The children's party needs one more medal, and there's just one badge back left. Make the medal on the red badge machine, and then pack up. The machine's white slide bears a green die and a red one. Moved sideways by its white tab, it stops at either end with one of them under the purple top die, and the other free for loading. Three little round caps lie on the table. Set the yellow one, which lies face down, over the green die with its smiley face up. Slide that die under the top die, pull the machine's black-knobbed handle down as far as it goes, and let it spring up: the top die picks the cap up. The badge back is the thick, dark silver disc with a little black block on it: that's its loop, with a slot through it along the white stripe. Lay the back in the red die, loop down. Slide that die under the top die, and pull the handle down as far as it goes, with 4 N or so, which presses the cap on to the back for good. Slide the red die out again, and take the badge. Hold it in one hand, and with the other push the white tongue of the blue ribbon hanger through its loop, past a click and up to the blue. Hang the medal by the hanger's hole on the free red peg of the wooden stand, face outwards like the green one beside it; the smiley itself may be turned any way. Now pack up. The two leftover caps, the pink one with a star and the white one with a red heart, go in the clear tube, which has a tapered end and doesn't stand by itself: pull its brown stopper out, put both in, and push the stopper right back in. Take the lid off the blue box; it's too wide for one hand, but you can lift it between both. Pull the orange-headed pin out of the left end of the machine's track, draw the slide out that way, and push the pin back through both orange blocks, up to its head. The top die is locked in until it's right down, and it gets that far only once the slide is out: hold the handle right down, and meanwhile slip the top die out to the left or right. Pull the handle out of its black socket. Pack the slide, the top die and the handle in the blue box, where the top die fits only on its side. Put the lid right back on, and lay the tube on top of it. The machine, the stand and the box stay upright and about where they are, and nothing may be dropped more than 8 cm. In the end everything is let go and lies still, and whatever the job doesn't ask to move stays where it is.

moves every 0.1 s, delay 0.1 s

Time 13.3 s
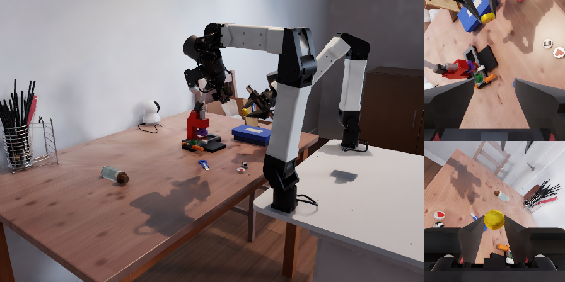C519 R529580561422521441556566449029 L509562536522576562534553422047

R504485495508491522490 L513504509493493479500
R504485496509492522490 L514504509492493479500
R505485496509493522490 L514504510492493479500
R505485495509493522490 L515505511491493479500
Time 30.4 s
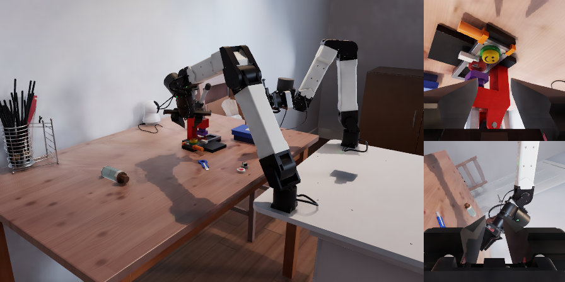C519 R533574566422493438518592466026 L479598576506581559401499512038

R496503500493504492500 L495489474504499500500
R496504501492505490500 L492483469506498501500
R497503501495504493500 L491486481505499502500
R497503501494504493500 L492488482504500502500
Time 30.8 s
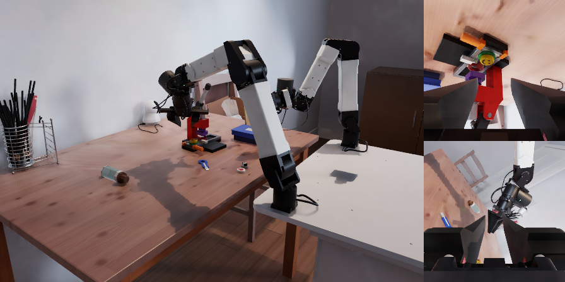C519 R531575566418496443526586457026 L475594564503578562400497507038

R496503501493505492500 L493488476505500502500
R495503501492505490500 L490484469506498502500
R497503501494504493500 L492488480505499502500
R496503501492505491500 L498493494503501501500
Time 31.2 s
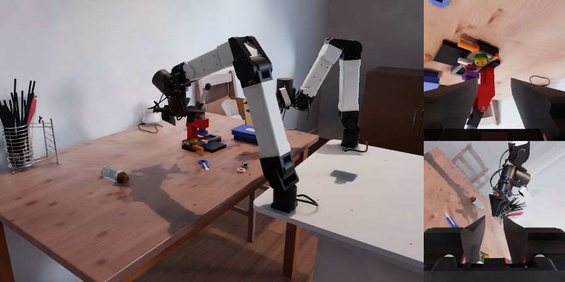C519 R530577566415501448532580449026 L472590554500575566400496504038

R494504501490507489500 L502497502
R493505502488509486500 L502497502
R493506503487511485500 L501497502
R493505502487511486500 L501497502
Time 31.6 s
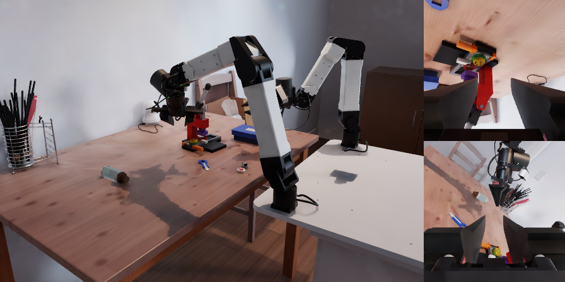C519 R528579567411507455537568437026 L472590554500575566400496505038

R493506502487511486500 L501496502
R492505503488512486500 L501497502
R492505503488512487500 L500497502
R493506503488513487500 L500498501
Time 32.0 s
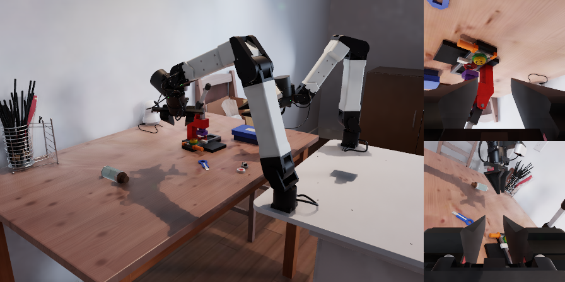C519 R525582568407519468537548421026 L472590555501575567400496506038

R493506502488513487500
R493506503488514488500
R492506503488514489500
R492507503489515489500
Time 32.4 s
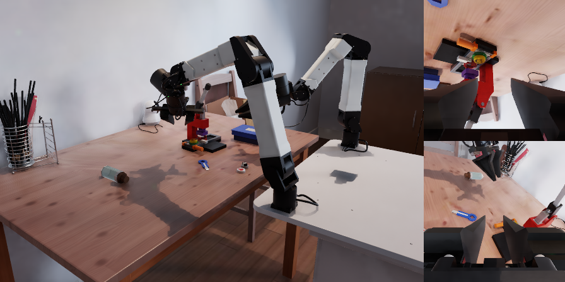C519 R523584568407530479531532410026 L472589555501574567400495506038

R492507503490516489500
R491509504490516489500
R491509505490517490500
R491510505491518491500
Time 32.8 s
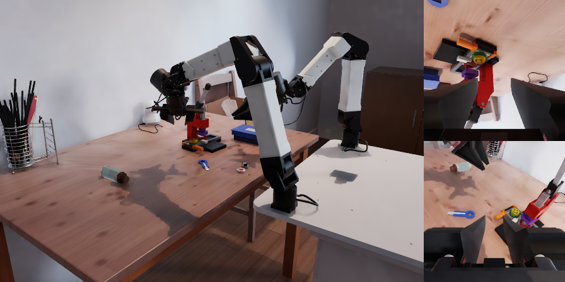C519 R519588570410543495513516402026 L472589555501574567400495506038

R490510505491518492500
R489511506492518492500
R489512507493519493500
R489513507494520494500
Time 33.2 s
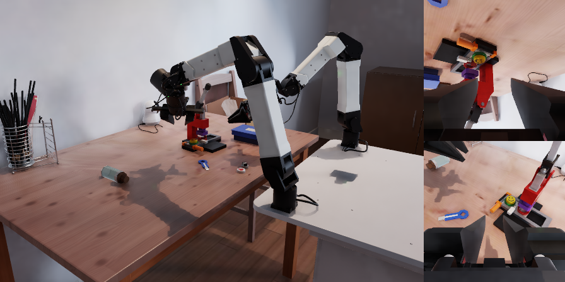C519 R515592571414551508494506400026 L472589555501574567400495506038

R488514507494521495500
R486515509495521496500
R485516510496521497500
R484518512498522498500
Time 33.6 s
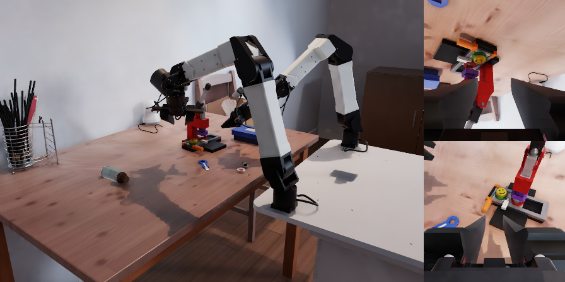C519 R509598574424559528466501406026 L472589555501574567400495506038

R483519512499522499500
R482521514500522500500
R481522515501521501500
R489514510502514501500
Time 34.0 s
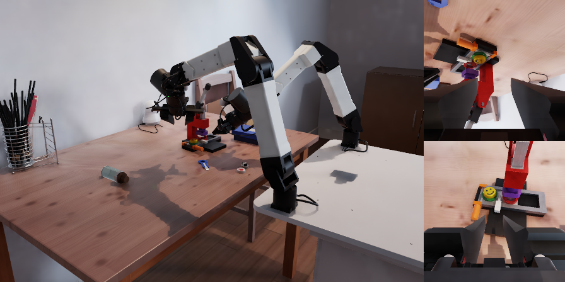C519 R502606578433560544445500417026 L472589555501574567400495506038

R491512511502508501500
R489510512502505502500
R488512512501504502500
R492507508501503501500
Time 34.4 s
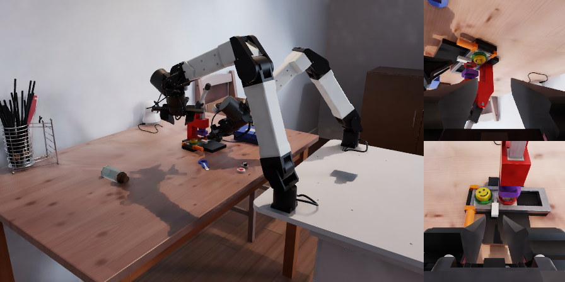C519 R498612582438559552436501423026 L472589555501574567400495506038

R492504506
R493505506
R494507507
R494506506
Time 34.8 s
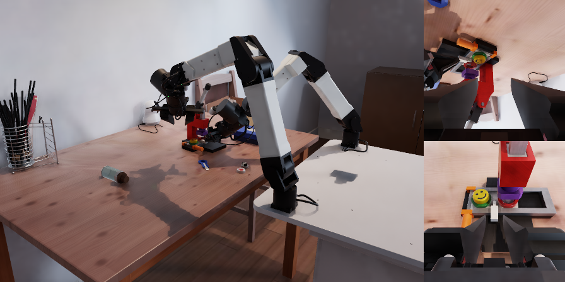C519 R496615584439559553435500424026 L472589555501574567400495506038

R493504504
R493504504
R494505503
R495504503
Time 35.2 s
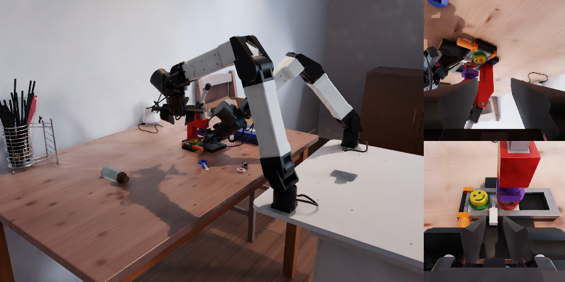C519 R494616586439558553434500424026 L472589555501574567400495506038

R497502501
R498500500
R498500500
R498500500
R498500500
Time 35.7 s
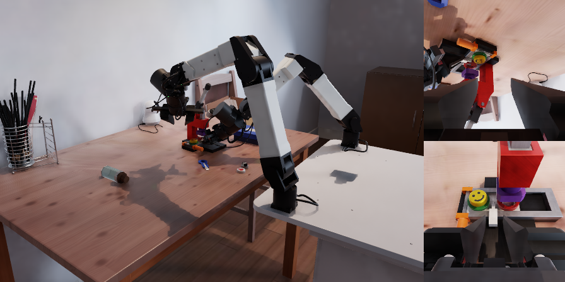C519 R494617586439558553435500424026 L472589555501574567400495506038

hold
hold
hold
R503500504
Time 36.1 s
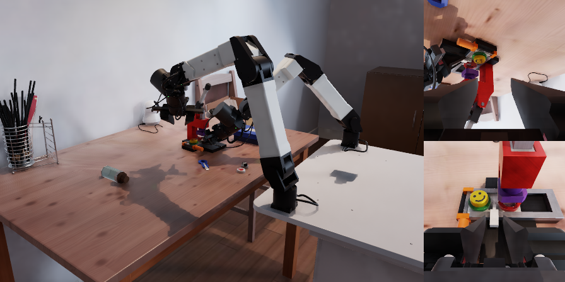C519 R493617586438558553435500424026 L472589555501574567400495506038

R507500509
R513500515
R514496517
R511496515
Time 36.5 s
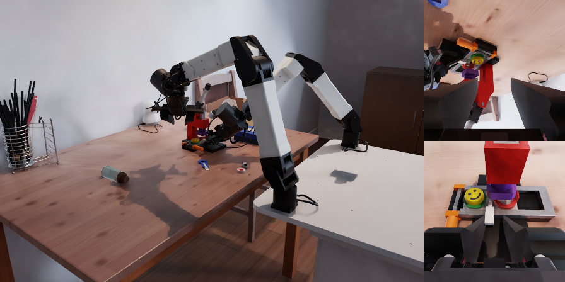C519 R497618590439558553435501424026 L472589555501574567400495506038

R508496512
R508496510
R508496510
R506496508
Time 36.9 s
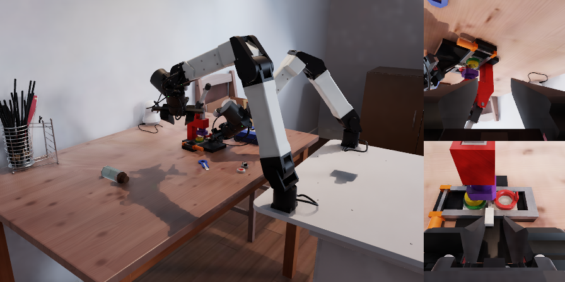C519 R501618594438558553435501424026 L472589555501574567400495506038

R504497505
R504497506
R505497506
R506497508
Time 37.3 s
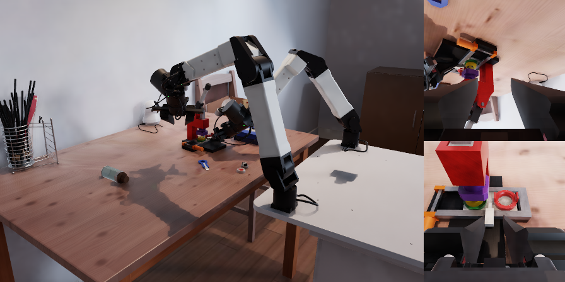C519 R502618596438558553435500424026 L472589555501574567400495506038

R505497506
R504497506
R504497506
R504497506502502500500
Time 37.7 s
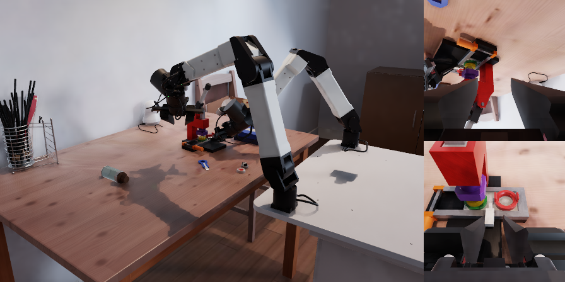C519 R503618597437558551436499423026 L472589555501574567400495506038

R504497506502502499500
R505497506502502499500
R504498506502502499500
R504499506502503499500
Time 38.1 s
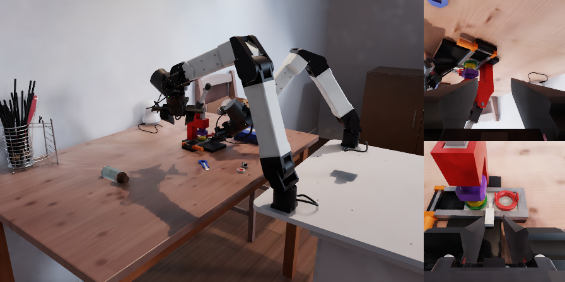C519 R503617596437558551437499423026 L472589555501574567400495506038

R504499506502503500500
R504499506502503500500
R505493497502503500500
R506487488502502499500
R514473482
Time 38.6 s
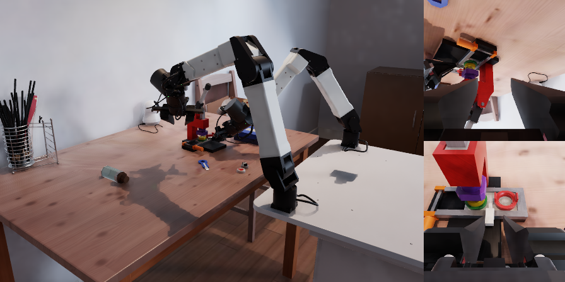C519 R504615595438558553436501424027 L472589555501574567400495506038

R519463477
R517454475497499500519
R513453474495498499519
R510452477495498498511
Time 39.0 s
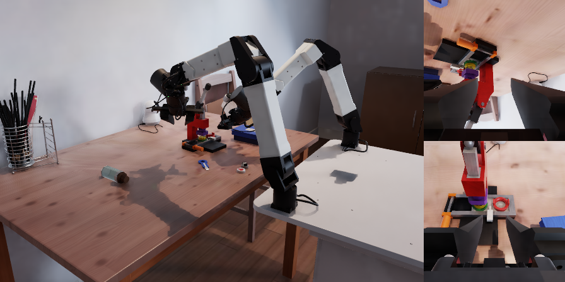C519 R510598589439558555434502425044 L472589555501574567400495506038

R509452478495498497500
R506451480495498497500
R503451483495498497500
R496452488495498496500
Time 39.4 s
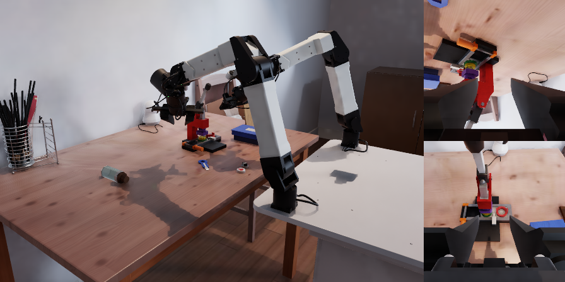C519 R512579585441560554434502425045 L472589555501574567400495506038

R491453491495498495500
R479465499494498494500
R472475507493498493500
R475497508495497494500
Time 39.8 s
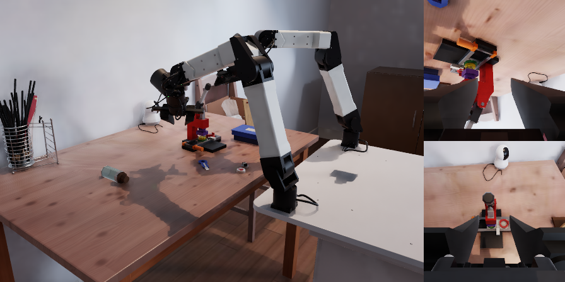C519 R505558586442563552433500426045 L472589555501574567400495506038

R485514503497496495500
R486517497497495497500
R488510494496496500500
R489508494496496501500
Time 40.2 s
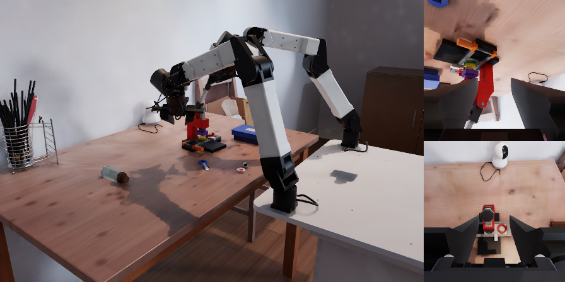C519 R500560592446566552433504426045 L472589555501574567400495506038

R489509494496497501500
R489510494496497501500
R489510494496497501500
R489509493497496501500
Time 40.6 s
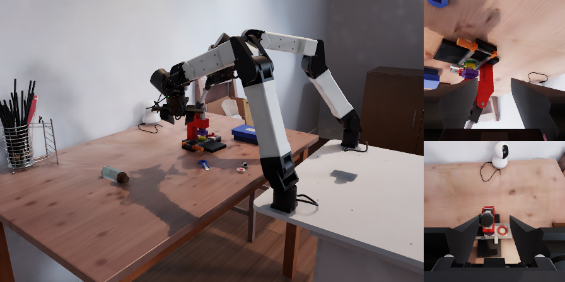C519 R498562593446566552433503426045 L472589555501574567400495506038

R489510493497496500500
R489510493496496500500
R491508492496497501500
R493505491496497501500
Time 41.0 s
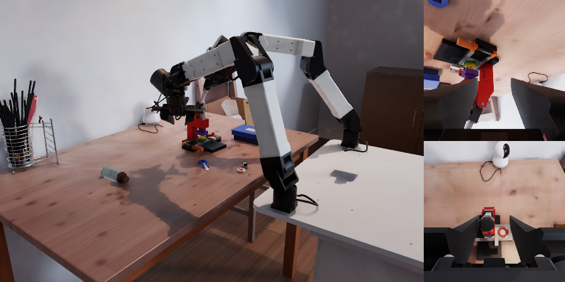C519 R497564594446567552433504426045 L472589555501574567400495506038

R494504490497497501500
R494504490497497501500
R494504490497497501500
R494504490497497501500
R496504491497497500500
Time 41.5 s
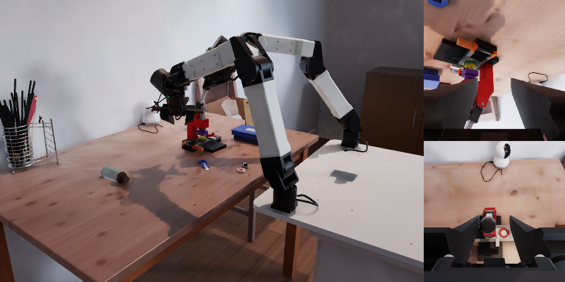C519 R496565594446567551433502425045 L472589555501574567400495506038

R497502493
R498500496
hold
hold
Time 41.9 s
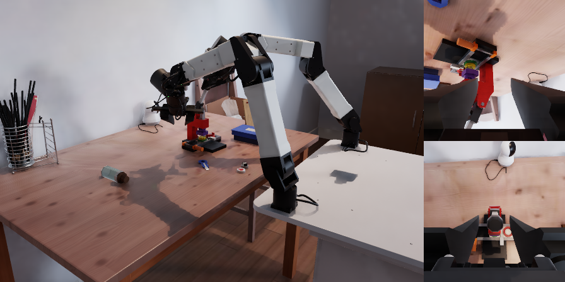C519 R495565592444568548435500424045 L472589555501574567400495506038

hold
hold
R500500500500500500495
R500500500500500500495
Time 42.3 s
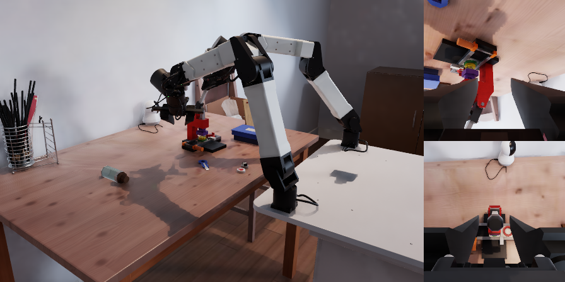C519 R495565592445568548435501424044 L472589555501574567400495506038

R500500500500500500490
R500500500500500500490
R500500500500500500490
R500500500500500500490
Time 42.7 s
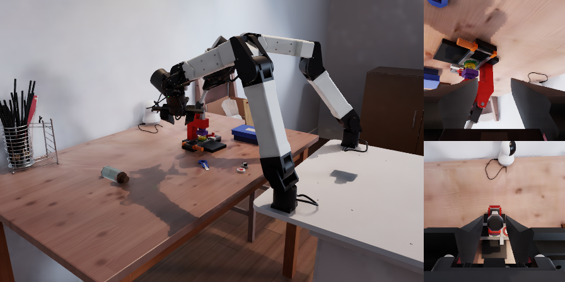C519 R495565592445568548435501424032 L472589555501574567400495506038

R500500500500500500490
R500500500500500500490
R500500500500500500490
R500500500500500500490
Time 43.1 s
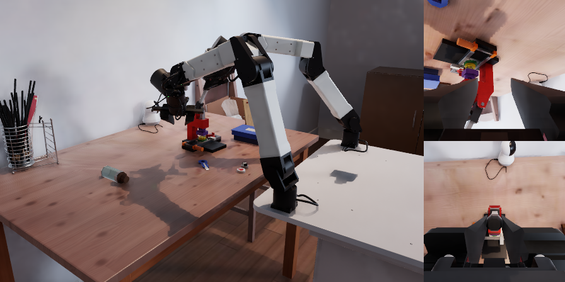C519 R495565592445568548435501424021 L472589555501574567400495506038

R500500500500500500495
R500500500500500500495
R500500500500500500495
R500500500500500500505
